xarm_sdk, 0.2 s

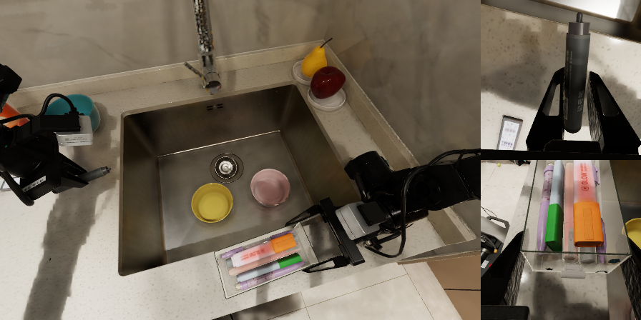R 286 -72 28, -29 89 -35, 95 31 0, 70. L 396 325 71, 10 -23 -97, -90 -44 1, 17. Camera 228 33 429, 50 0 -87, 0 -100 0
right.set_servo_cartesian([286.1, -72.2, 27.9, 179.7, -69.8, 108.4])
right.set_gripper_position(632)
left.set_servo_cartesian([396.1, 324.7, 70.9, 179.1, -14.4, -63.8])
left.set_gripper_position(150)

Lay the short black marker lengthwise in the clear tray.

right.set_servo_cartesian([286.2, -72.2, 27.9, 179.7, -69.8, 108.4])
right.set_gripper_position(570)
left.set_servo_cartesian([369.8, 258.7, 92.5, 179.5, -15.1, -66.4])
left.set_gripper_position(91)
